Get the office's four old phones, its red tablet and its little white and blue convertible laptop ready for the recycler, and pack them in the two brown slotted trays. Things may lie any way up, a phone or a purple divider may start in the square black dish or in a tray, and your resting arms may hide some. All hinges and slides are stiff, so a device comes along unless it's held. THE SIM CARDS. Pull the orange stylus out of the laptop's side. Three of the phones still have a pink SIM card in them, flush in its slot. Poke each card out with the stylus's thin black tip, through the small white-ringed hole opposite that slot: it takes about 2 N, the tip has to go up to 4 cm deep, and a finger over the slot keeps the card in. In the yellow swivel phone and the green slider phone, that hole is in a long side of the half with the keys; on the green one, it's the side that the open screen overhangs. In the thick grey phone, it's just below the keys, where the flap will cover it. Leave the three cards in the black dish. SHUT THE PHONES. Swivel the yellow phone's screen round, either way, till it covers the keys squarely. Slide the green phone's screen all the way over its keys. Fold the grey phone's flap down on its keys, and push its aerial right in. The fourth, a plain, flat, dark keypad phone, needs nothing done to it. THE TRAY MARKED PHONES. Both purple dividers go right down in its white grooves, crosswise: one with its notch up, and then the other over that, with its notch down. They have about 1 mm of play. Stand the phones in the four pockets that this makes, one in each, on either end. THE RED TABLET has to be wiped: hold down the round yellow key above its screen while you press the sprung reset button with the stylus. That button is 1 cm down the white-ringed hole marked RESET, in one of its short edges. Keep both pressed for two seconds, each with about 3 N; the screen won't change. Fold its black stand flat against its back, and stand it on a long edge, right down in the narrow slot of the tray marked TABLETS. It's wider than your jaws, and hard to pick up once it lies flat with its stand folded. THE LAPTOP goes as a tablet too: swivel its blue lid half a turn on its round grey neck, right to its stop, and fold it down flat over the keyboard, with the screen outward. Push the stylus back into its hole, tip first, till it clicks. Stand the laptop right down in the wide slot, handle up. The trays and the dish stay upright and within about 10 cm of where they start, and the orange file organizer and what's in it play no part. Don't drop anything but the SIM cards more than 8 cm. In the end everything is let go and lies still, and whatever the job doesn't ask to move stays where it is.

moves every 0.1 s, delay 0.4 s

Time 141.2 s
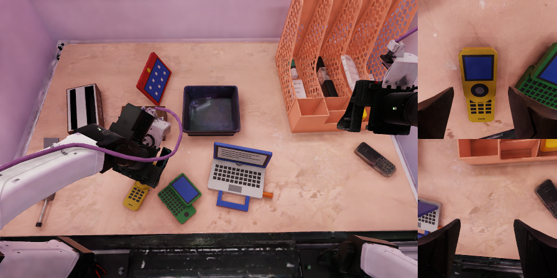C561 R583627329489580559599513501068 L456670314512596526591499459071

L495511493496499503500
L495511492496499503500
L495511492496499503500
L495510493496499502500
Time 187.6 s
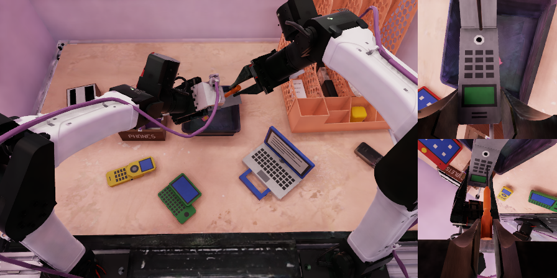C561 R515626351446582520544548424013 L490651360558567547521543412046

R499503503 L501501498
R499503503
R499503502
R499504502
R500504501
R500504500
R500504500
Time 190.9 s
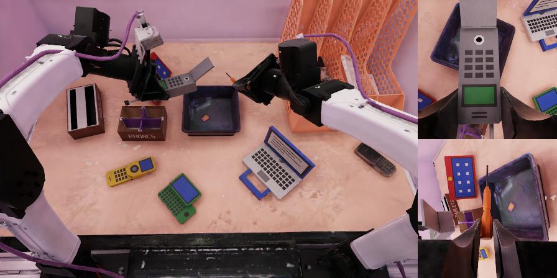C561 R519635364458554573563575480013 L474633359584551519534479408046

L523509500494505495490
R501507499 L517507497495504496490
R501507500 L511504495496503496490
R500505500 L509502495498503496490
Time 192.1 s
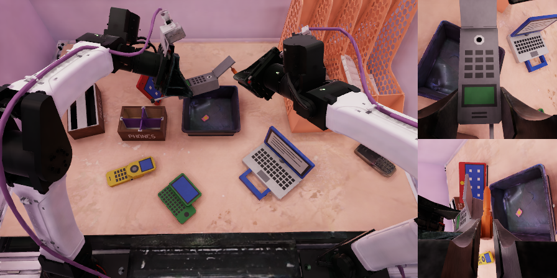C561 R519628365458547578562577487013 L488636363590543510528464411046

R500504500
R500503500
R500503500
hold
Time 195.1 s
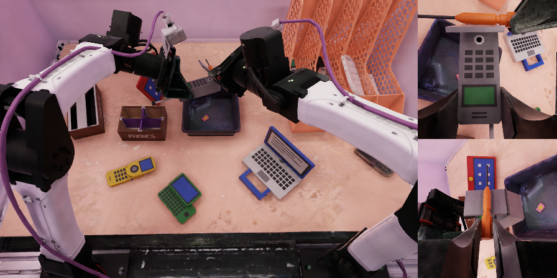C561 R502624363462549579564575484013 L488637362590543508526461412046

R493516488497498500490
R493517487497498500490
R494518487496498499490
R495518487496498499490
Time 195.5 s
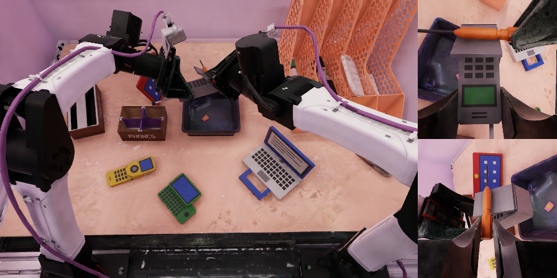C561 R499624362460546579562578486013 L488637362590543507526461412046

R496515488496498499490
R496514489497498499490
R496513489497498499490
R496512490497498499490
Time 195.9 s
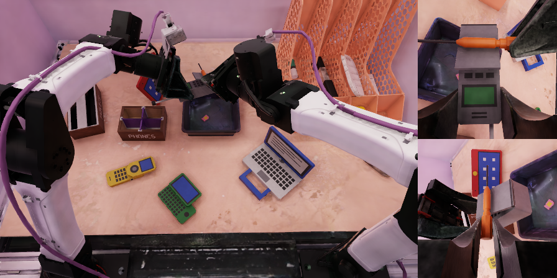C561 R499626361459546579561578486013 L488637362590543507526461412046

R496512490497498499490
R496511490497498499490
R497510491497498499490
R498507493
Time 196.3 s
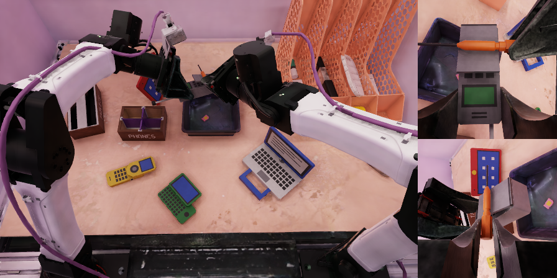C561 R498627361459546579561578486013 L488637362590543507526461412046

R500505496
R501504497
R501504497
R501503498
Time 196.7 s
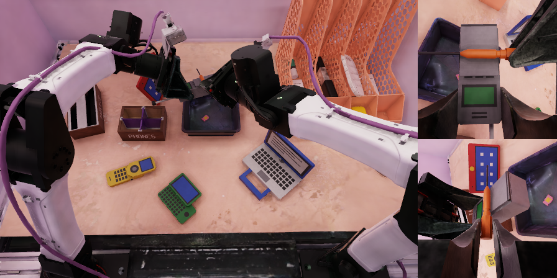C561 R498629359458547578562577486013 L488637362590543507526461412046

R501503498
R501503498 L501498501
R501503498 L501499501
R501503498
R501503498
R501503498
R501503498
R501503498
R501503498 L500498501
R501502498 L500498501
R501503498 L500498501
R501502498
R500502499
R500502499
R500502500
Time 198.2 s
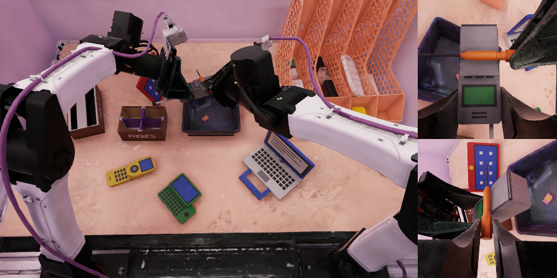C561 R498629359458548577562577486013 L488638362590543507526461412046

R500502500
R500491505500500500490 L494499496504498500490
R499479510500501501490 L489500491506497501490
R499478511 L482500483507496502490
R498472516504502503490 L475493480507495503490
R498471520508504504490 L468494478508494504490
R500475521509505504490 L463500478508494505490
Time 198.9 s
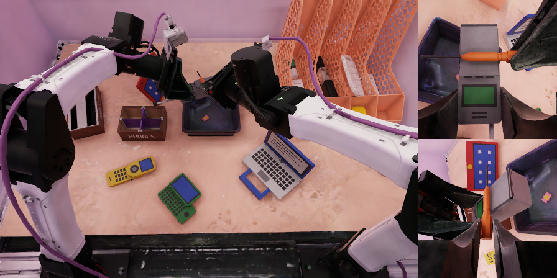C561 R498630357458550576563576484013 L489639361590543507526461412046

R501477521509505504490 L456508473508494507490
R501476522509505504490 L452511469509495508490
R501476522509505504490 L443516455507495509490
R500477519509505504490 L436522443505494509490
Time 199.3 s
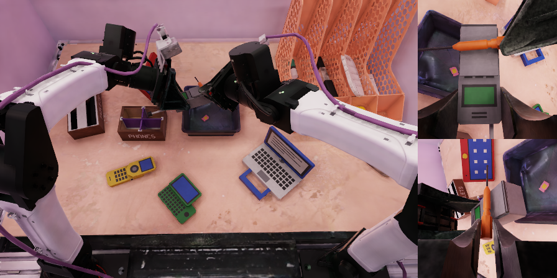C561 R497630355457555571565574482013 L485639354590542512527466410046

R499478514508504504490 L431528439503493509490
R499480511507502504490 L430533436501493509490
R499484508506501504490 L431535442501494509490
R499489505504500503490 L433537444501494508490
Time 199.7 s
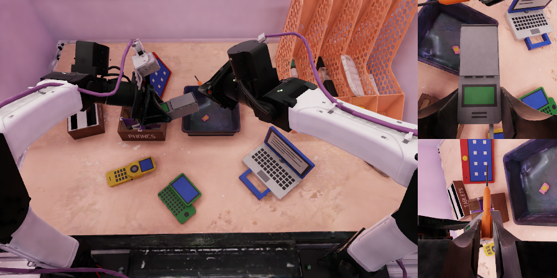C561 R497629357458555572565574482013 L471640345587544521534478408046

R499495501 L433539453502494507490
R499498499 L434540459503494506490
R500500497 L438540468502493504490
R500501497 L443543473500492501490
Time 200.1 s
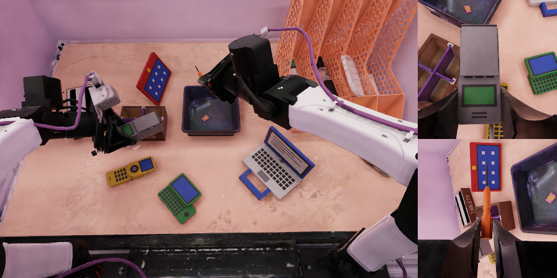C561 R497625360458549577562577485013 L448645333579548537546492412046

R500501497 L457542479497493498490
R500501497 L468537485496494497490
R500501497 L483532491496497495490
R500501497 L490529494495498494490
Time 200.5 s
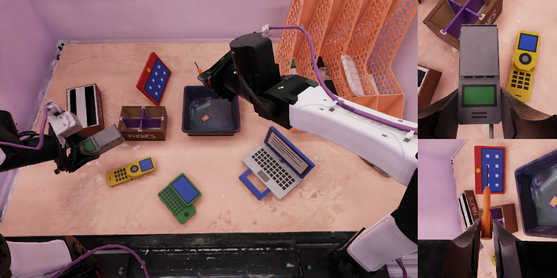C561 R497624361458547577561578486013 L422654328567552553558508419046

R500501497 L501527489492499492490
R500501497 L509524484491500490490
R500501497 L512516483491500490490
R500501497 L513512482491500490490
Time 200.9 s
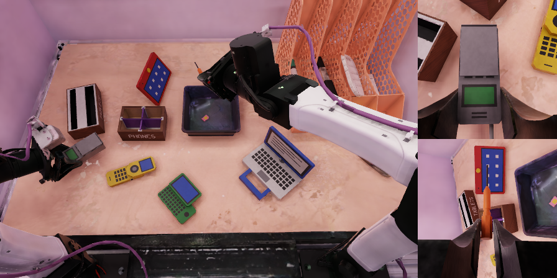C561 R497624361458547577561578486013 L408664327561553559564511424046

R500501497 L513508482491499491490
R500501498 L513506482492499491490
R501501498 L513506481492499491490
R501501498 L514507481491499490490
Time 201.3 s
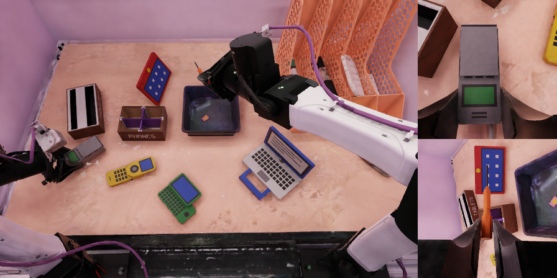C561 R497624361458547577561578486013 L407669328561553559564510424046

R501501498 L515507481491500490490
L516506482491500490490
L514503485492500492490
L510500489494500494490
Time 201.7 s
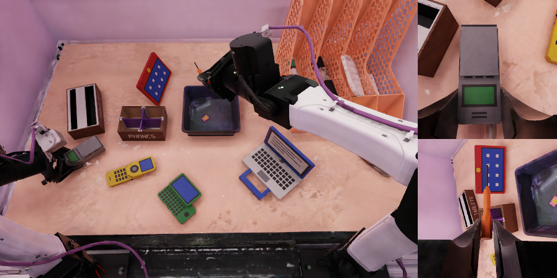C561 R496624361458547577561578486013 L406670328561553559564511424046

L507499493496500496490
L504499496498500498490
L501499498
hold
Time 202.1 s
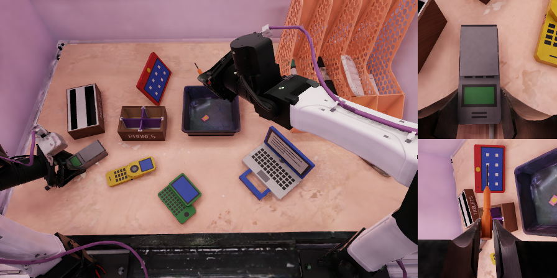C561 R497624360458548577562578486013 L408672325564552557565503424046

hold
hold
hold
hold
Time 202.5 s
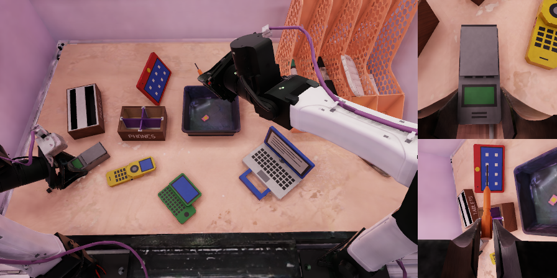C561 R497624360458548577562577486013 L410672323565552555565499424046

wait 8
L499500501501500500521
L499500501501500500521
L499500501500500500520
hold
hold
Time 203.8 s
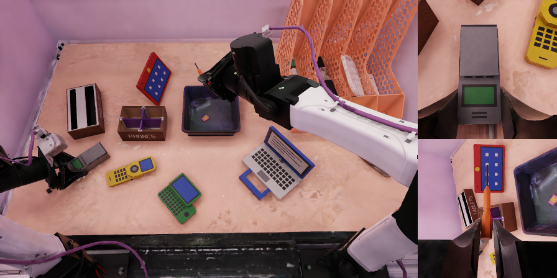C561 R497624360458548577562577486013 L410672323566552555565499424046

hold
hold
L503493496497500498500
L507484492494500495500
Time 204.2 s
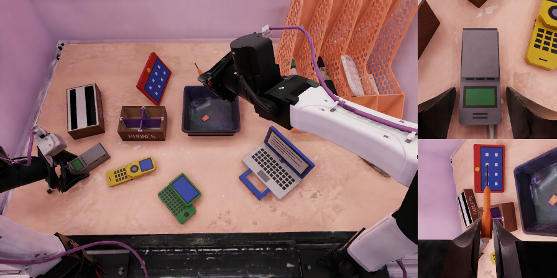C561 R497624360458548577562577486013 L410671323566550556565499424066

L507470490490498494500
L505457490488496495500
L508459484481491493500
L514468475472487489500
L519479466463482486500
L519484463458480485500
L518481464456476486506
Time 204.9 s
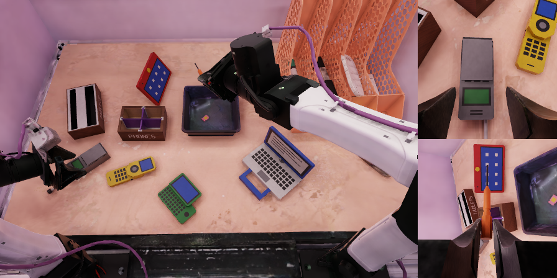C561 R497624360458548577562577486013 L411663323566551555566494425066

L518477466454473486506
L517476469453468486505
L516477472453465487500
L513480477453462488500
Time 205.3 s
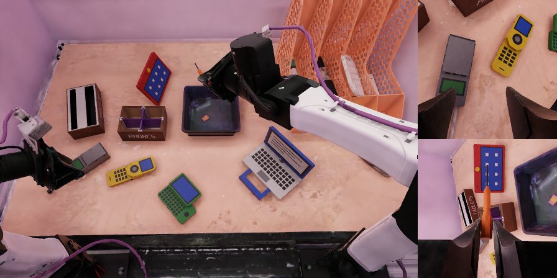C561 R497624360458548577562577486013 L414655316564557552575468442066

L510483482454460489500
L507486487456458490500
L505489490457456490500
L502492495459454491500
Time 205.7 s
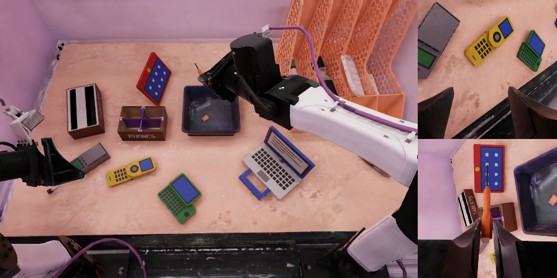C561 R497624360458548577562577486013 L418648308559566546580443482071

L499495499460453493500
L494500506463451495500
L490504511465450496500
L484510516468448498500
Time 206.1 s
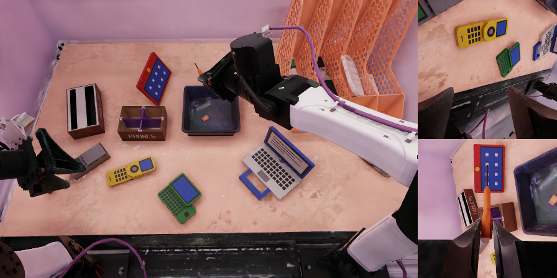C561 R497624360458548577562577486013 L421644305551576540569436534071

L479514522471447500500
L473520526473446501500
L470525528474445501500
L467532529475444501500
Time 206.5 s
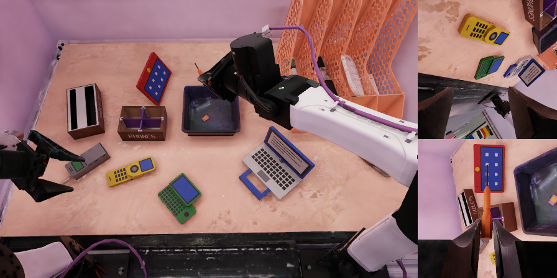C561 R497624360458548577562577486013 L421644305543584533537450578071

L466536529476445501500
L468539526479450500500
L470540524482455500500
L478539515483465500500
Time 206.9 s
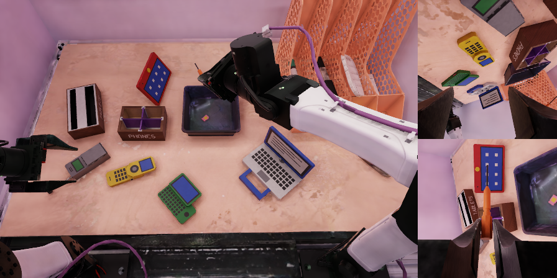C561 R497624360458548577562577486013 L416647311531590530492471595071

L484536508484473500500
L490527503488483501500
L493519499491490502500
L495513498494495504500
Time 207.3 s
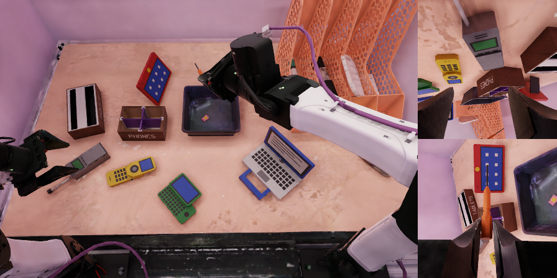C561 R497624360458548577562577486013 L409656318523594525449490586071

L496511497495497504500
L497511497495498504500
L498511496495499503500
L498509496495500503500
